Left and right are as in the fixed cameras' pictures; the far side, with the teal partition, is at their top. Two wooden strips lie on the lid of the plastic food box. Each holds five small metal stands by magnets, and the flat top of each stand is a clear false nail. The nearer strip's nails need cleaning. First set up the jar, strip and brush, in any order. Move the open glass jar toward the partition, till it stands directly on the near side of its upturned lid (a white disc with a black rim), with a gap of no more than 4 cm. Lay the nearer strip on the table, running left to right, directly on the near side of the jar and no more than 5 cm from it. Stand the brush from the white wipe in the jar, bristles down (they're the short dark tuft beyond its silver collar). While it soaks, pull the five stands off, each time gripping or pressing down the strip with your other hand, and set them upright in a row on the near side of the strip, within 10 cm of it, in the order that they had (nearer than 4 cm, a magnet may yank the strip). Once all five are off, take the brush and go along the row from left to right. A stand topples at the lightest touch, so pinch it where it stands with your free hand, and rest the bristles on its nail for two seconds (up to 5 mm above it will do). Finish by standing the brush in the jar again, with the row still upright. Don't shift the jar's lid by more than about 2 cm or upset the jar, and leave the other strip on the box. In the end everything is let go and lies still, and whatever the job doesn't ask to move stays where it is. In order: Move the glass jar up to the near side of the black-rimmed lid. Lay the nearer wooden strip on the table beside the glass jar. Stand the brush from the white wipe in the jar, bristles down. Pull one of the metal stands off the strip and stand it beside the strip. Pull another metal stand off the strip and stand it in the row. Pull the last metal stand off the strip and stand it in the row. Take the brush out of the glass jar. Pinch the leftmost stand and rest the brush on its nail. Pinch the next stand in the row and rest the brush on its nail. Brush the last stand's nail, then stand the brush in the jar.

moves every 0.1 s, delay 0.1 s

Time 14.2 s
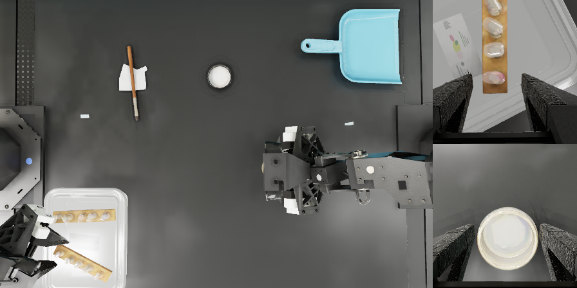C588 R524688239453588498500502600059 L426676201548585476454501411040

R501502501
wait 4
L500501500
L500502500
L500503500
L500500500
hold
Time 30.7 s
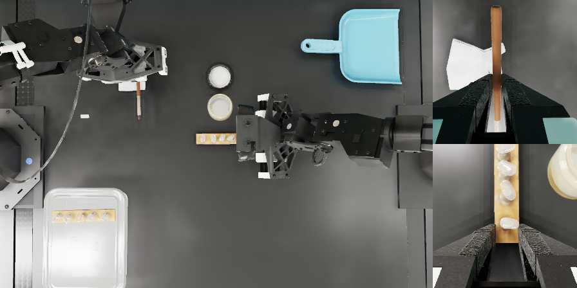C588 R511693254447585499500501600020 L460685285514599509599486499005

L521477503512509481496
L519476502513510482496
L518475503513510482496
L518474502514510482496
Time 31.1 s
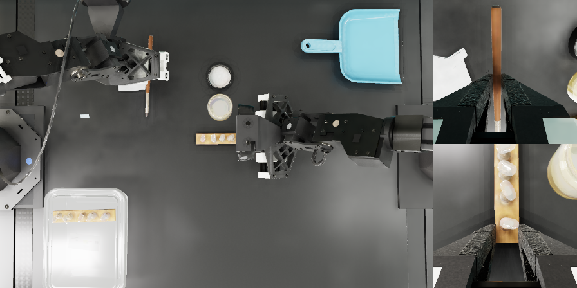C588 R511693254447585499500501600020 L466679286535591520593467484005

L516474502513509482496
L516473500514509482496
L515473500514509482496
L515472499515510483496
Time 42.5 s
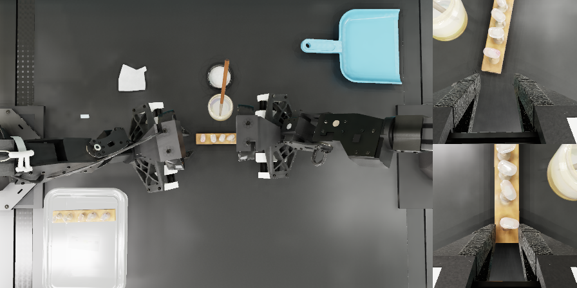C588 R511693254447585499500501600020 L484683251564576513519501402027

L502498500
L503497500
L503498501
L502499501
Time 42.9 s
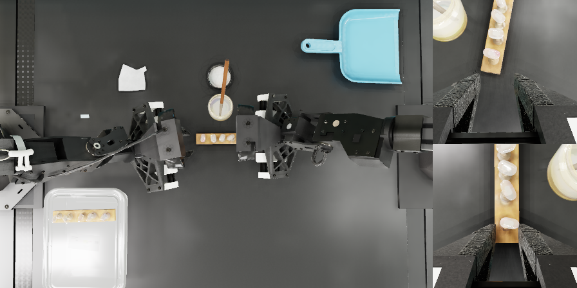C588 R511693254447585499500501600020 L484683251565575513519500402027

hold
hold
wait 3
L507505502
L511509504
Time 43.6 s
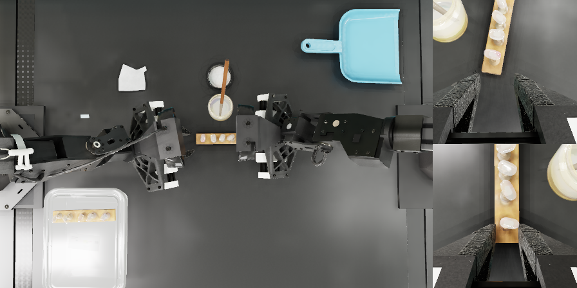C588 R511693254447585499500501600020 L485683252565575512519500402027

L512513506
L509511505
L507511503
L507509501
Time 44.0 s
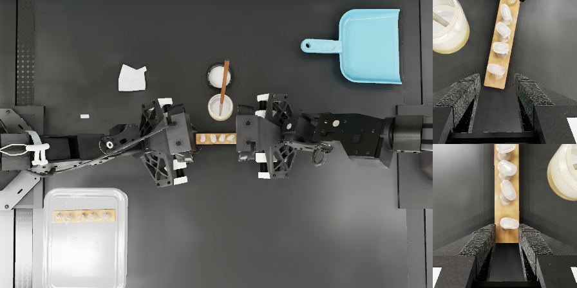C588 R511693254447585499500501600020 L489686253565575512519499402027

L506509501
L505509501
L504509500
L503510500
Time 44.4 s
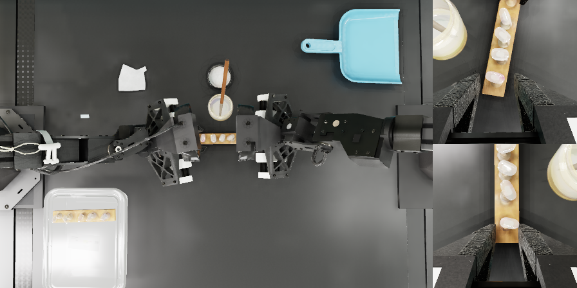C588 R511693254447585499500501600020 L490688253565575512519499402027

L502508500
L501506500
L500503500
L500502500
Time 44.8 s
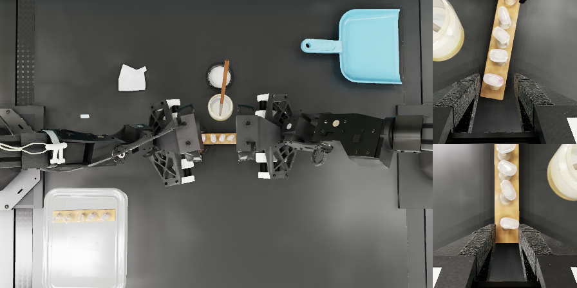C588 R511693254447585499500501600020 L491690253565575512518499402027

L500503501
L500503501
hold
hold
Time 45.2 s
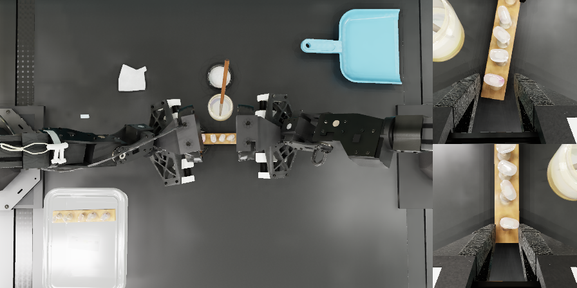C588 R511693254447585499500501600020 L491690253565575512518500402027

hold
hold
hold
L500500500500500500480
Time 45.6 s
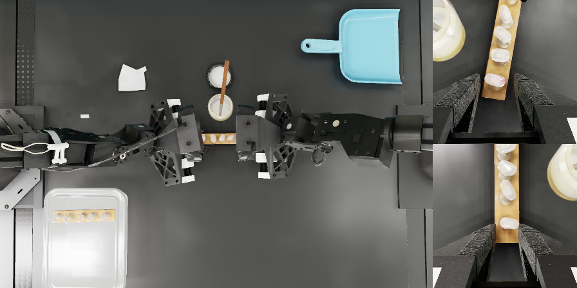C588 R511693254447585499500501600020 L491691253565575512518500402027

L500500499500500500480
L500500500500500500491
hold
hold
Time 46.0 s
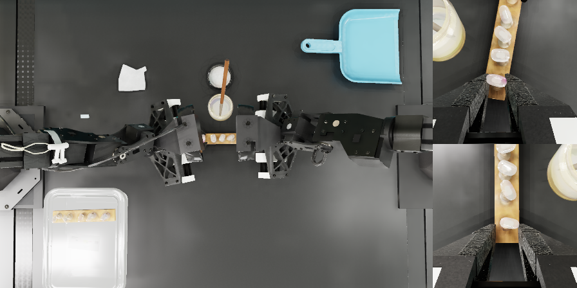C588 R511693254447585499500501600020 L491691253565575512519500402011

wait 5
L497490498
L495483497500500499490
L495483497499499500490
L491487485498492500490
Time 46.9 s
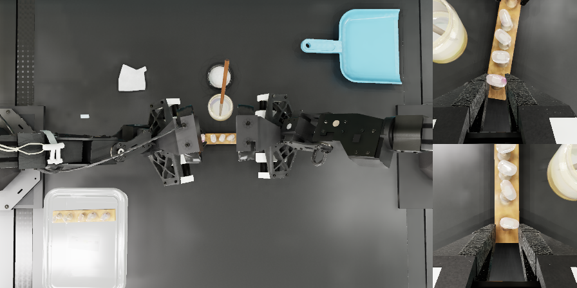C588 R511693254447585499500501600020 L491687254565575513517502401011

L487492474497485500490
L484496463498484500490
L484498465499486500490
L487499475500490501490
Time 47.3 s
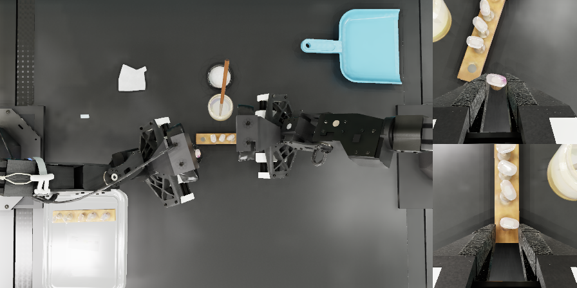C588 R511693254447585499500501600020 L487685242562575523534500406011

L489504483500492501490
L492508489500492500490
L495509489501494500490
L497507491
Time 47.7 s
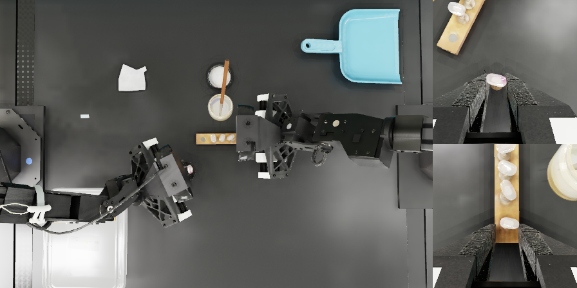C588 R511693254447585499500501600020 L484687238559576529545500410011

L499507495
L500508499
L500509500
L499510500
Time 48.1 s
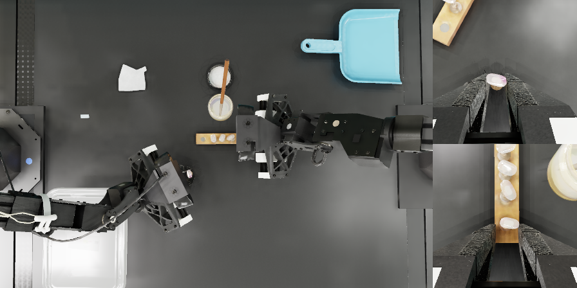C588 R511693254447585499500501600020 L484690236558575530545500411011

L498508500
L498508500
L497509502
L497507501
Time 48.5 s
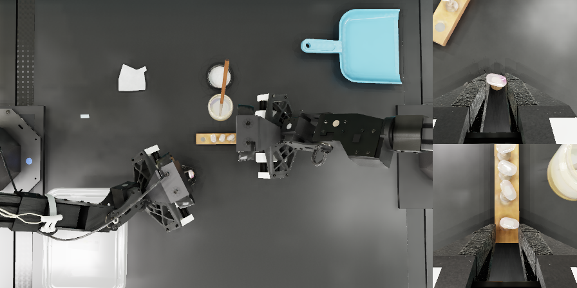C588 R511693254447585499500501600020 L485692236559575530545500411011

L496506501
L496504502
L496504502
L495504502
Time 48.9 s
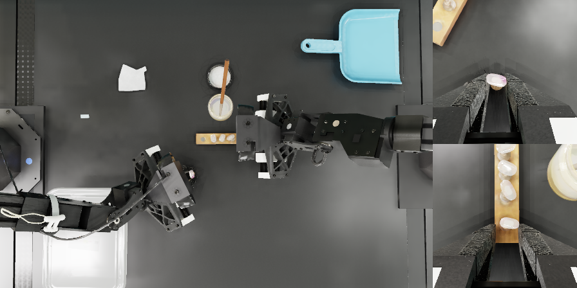C588 R511693254447585499500501600020 L485692236559575530545500411011

L496503502
L496503502
L497503501
L498501501
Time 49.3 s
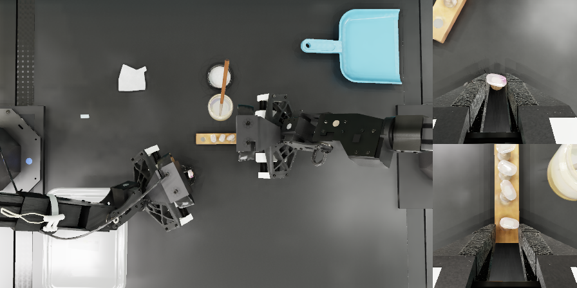C588 R511693254447585499500501600020 L484693236559575530544501410011

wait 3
L500500500
L500502500
hold
L500503500
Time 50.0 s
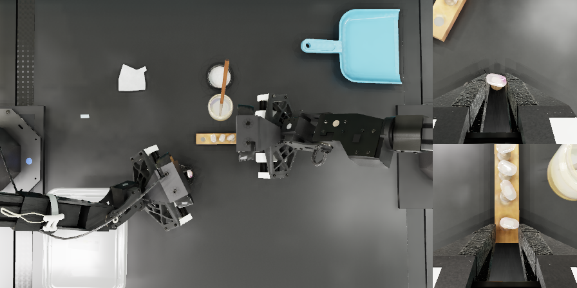C588 R511693254447585499500501600020 L484693236559575530544501410011

L500504500
L499504500
L500500500
L500500500500500500490
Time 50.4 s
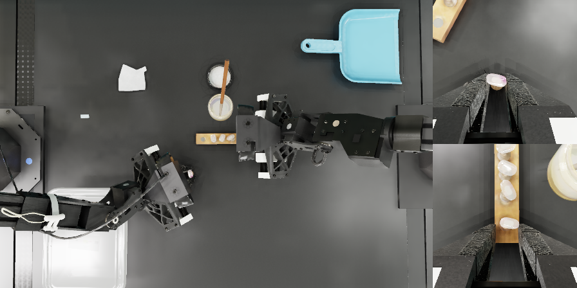C588 R511693254447585499500501600020 L484693236559575530544501410011

L501499500
hold
L500499500500500500517
L500499500500500500517
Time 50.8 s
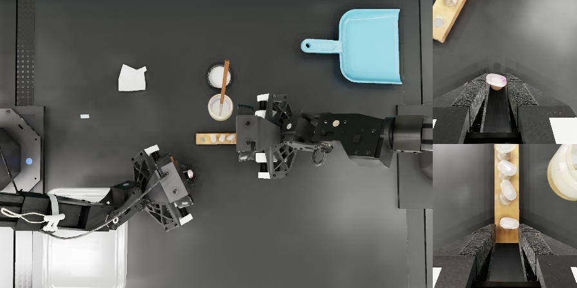C588 R511693254447585499500501600020 L484693236559575530544500410014

L501499500500500500513
hold
hold
hold
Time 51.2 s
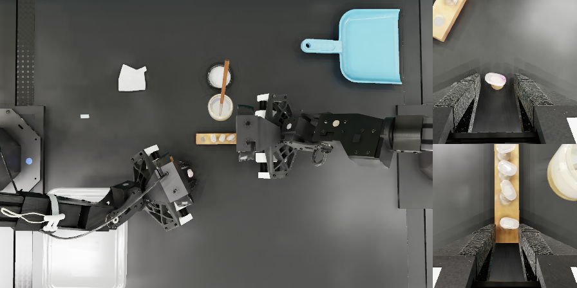C588 R511693254447585499500501600020 L484693236559575530545501410027

hold
L496495498
L491491495
L490483494
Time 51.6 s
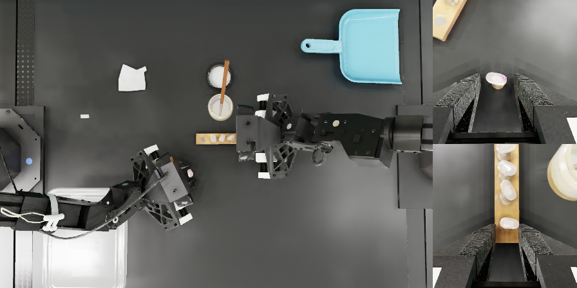C588 R511693254447585499500501600020 L483692237558575530545501411027

L491477493
L500476503500501498500
L507479513501502496500
L514488522501502495500
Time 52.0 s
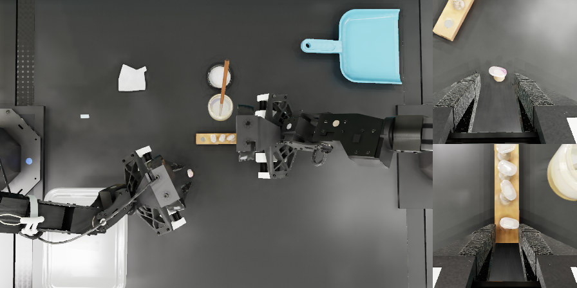C588 R511693254447585499500501600020 L483685237560574530543501410027

L516495525501502495500
L515498522501503495500
L512501517502503497500
L508503510502503499500
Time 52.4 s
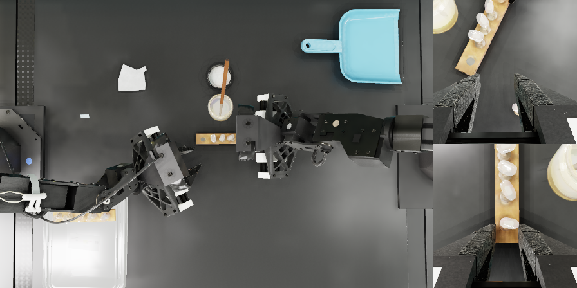C588 R511693254447585499500501600020 L488683246566570529541500409027

L506504508501502499500
L506504507
L507502507501501498500
L506502506
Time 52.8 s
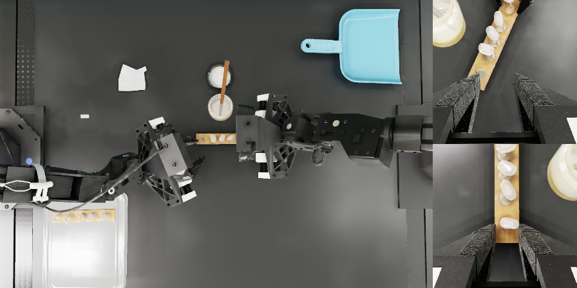C588 R511693254447585499500501600020 L489684249567568529540500408027

L506502505
L506501506501501499500
L507501506
L506501503
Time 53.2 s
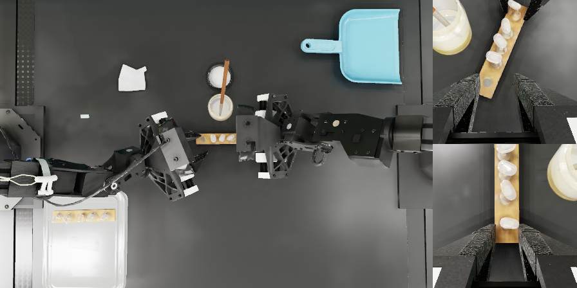C588 R511693254447585499500501600020 L491684251568567530539501408027

L504500502
L504499499
L503500499
L503500499
L503500499
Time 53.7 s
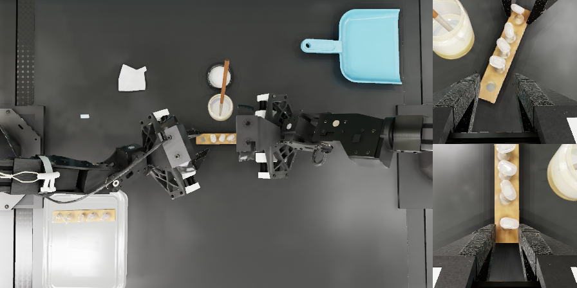C588 R511693254447585499500501600020 L491684252568567529539501408027

L502500499
hold
hold
hold
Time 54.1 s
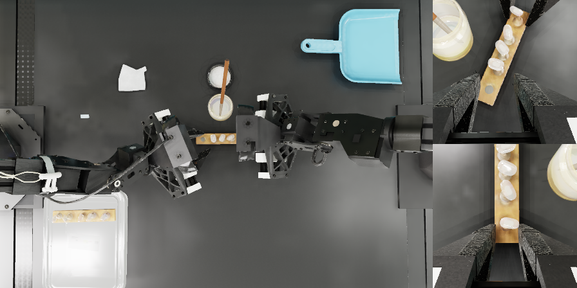C588 R511693254447585499500501600020 L492684252568567529539501408027

hold
L505504502
L508508504
L509509506
L506506505
L505505504
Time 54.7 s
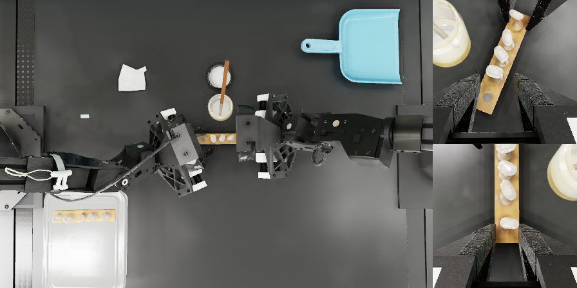C588 R511693254447585499500501600020 L494687253568567529539501408027

L505505503
L505506503
L504505504
L503505502
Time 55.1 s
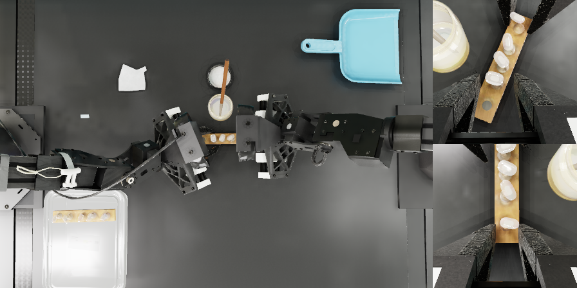C588 R511693254447585499499501600020 L496689253568567529539501408027

L502506501
L501504501
hold
hold
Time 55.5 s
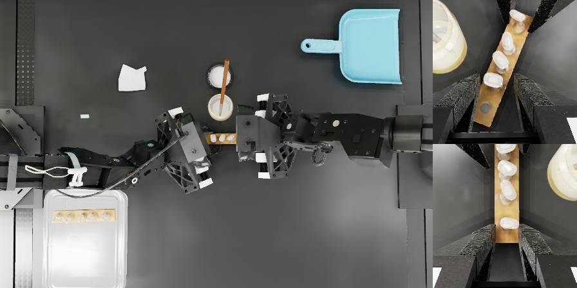C588 R511693254447585499499501600020 L497691253568568529539501408027

L501498501
hold
hold
hold
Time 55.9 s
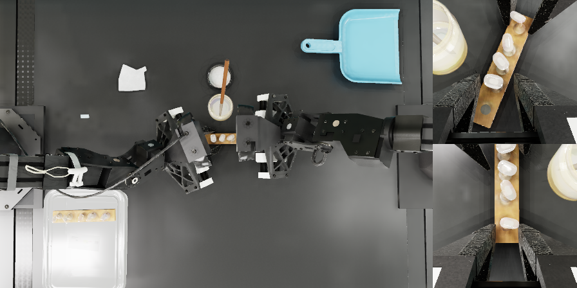C588 R511693254447585499499501600020 L497691254568567529539501408027

hold
L500500500500501499480
L500499500500501499480
L499500501500500500490
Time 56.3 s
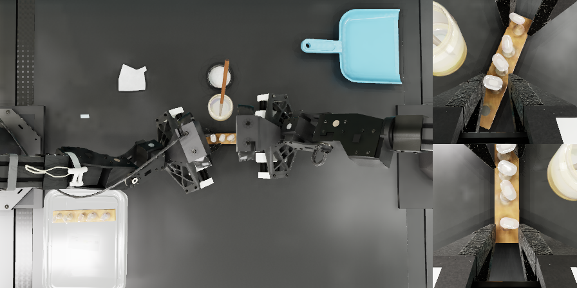C588 R511693254447585499499501600020 L497690254569567529539500408009

L498501500
hold
hold
L497492498
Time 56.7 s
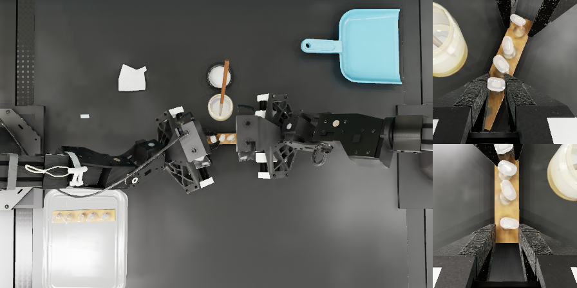C588 R511693254447585499499501600020 L497690254569567529539500408009

L495482497
L495481494500492499500
L497486490499485499500
L499493486499480499500
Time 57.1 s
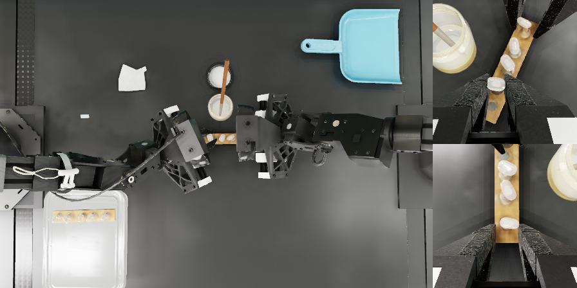C588 R511693254447585499499501600020 L495687254565567536547502412009

L501494484499478498500
L500499485500477499500
L500500485500477500500
L500501485500478500500
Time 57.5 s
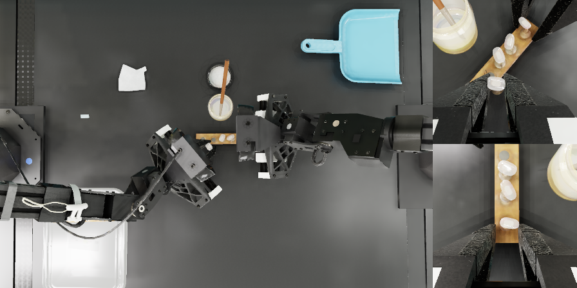C588 R511693254447585499499501600020 L495685249553567552570500428009

L500500486500478500500
L499500485500478500500
L499500485500477500500
L500500484500477499500
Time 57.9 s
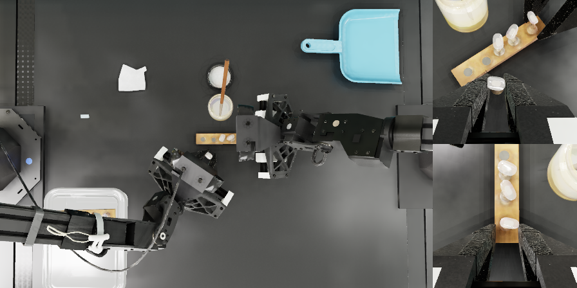C588 R511693254447585499499501600020 L494685245536567565587501450009

L500500485500477499500
L499500485500478499500
L499500485500478499500
L500503486500481499500
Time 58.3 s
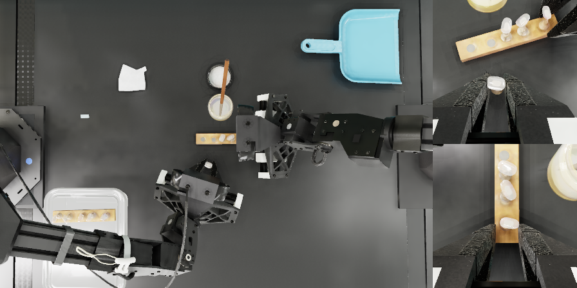C588 R511693254447585499499501600020 L493686241516567573597501478009

L501507488500485499500
L502510491500492499500
L502510494500497499500
L502507496
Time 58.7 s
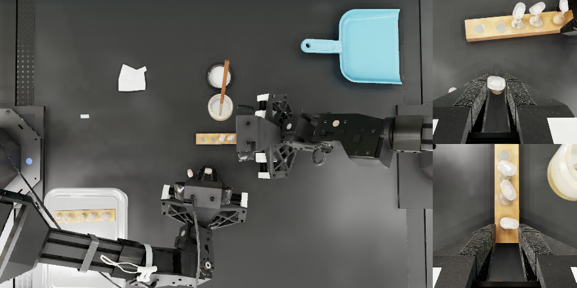C588 R511693254447585499499501600020 L493690239506567574600502491009

L503506496
L503506495
L503506497
L503506497
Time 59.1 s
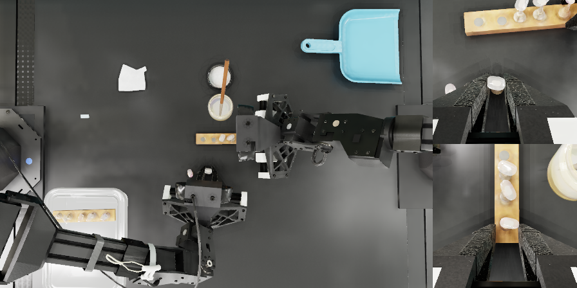C588 R511693254447585499499501600020 L493692239505567574600501492009

L503504497
L502502498
L502502497
L502502497
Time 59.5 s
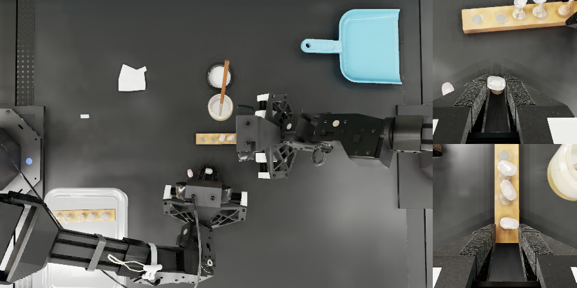C588 R511693254447585499499501600020 L493693239506567574600501492009

L502502497
L502502497
L501502497
L502501497
L501501497
R500499500 L501501497
R500499501500500500519 L502501497500500500514
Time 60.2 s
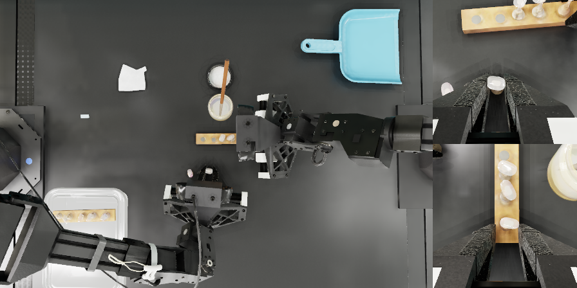C588 R511693254447585499499501600020 L493693239506567574600501491009

R500499500500500500519 L501501497500501500514
R500500500500500500515 L501501498500500500509
L499501498
L499501499
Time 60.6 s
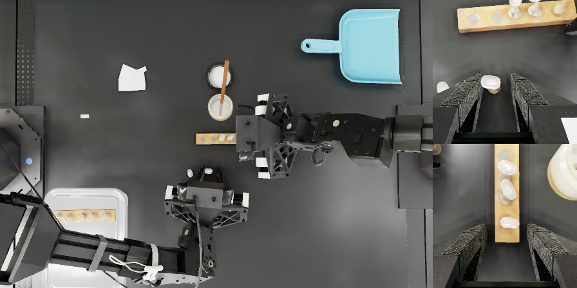C588 R511693253447585499499501600037 L494693238507566574600500491022

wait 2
L498498490
L497495482
R505488500 L497483481
R509477500 L499472485
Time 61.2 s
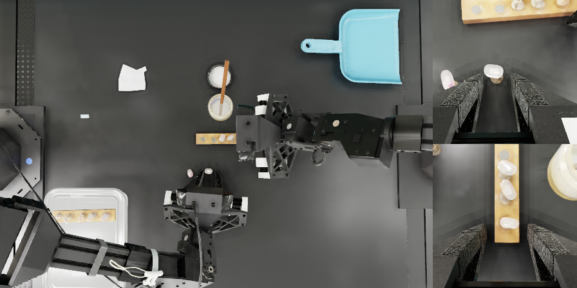C588 R512693253447585499499501600038 L493693234505567574600502492022

R509475499499504499500 L502470498500506499500
R508480499498508497500 L504468508500511497500
R504487498499513495500 L503475516500517497500
R499488496501516496500 L502481520501521497500
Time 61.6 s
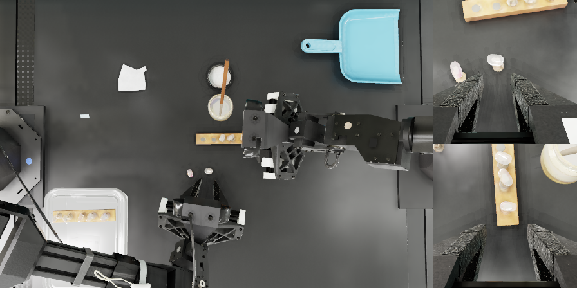C588 R516688253452588501512505599038 L492686233514567573598502480022

R495489497505517498495 L503483523501523497500
R495490498507517499495 L503484525501523498500
R494490498509516502494 L502486525501523498500
R494492499510516504500 L501486525501523498500
